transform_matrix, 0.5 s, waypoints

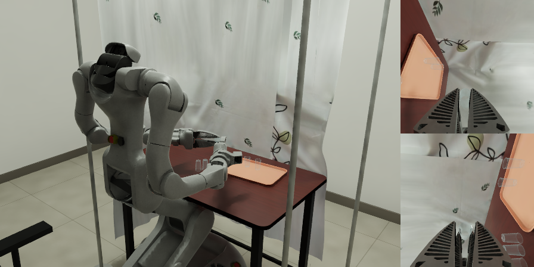R 533 -54 175, 84 54 -1, 0 -2 -100, 43. L 546 1 175, 55 -84 -1, 0 -1 100, 25. Camera -930 -1144 890, 72 61 -34, 65 -76 0
right matrix: 0.542 0.001 0.841 0.533 -0.841 -0.020 0.541 -0.054 0.018 -1.000 -0.010 0.175; gripper: 0.043
left matrix: 0.836 -0.004 0.549 0.546 0.549 -0.012 -0.836 0.001 0.010 1.000 -0.008 0.175; gripper: 0.025

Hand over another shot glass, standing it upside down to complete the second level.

right matrix: 0.618 0.010 0.786 0.544 -0.681 -0.492 0.542 -0.082 0.392 -0.871 -0.297 0.151
left matrix: 0.841 -0.233 0.489 0.540 0.344 -0.468 -0.814 0.026 0.418 0.853 -0.313 0.165; gripper: 0.024
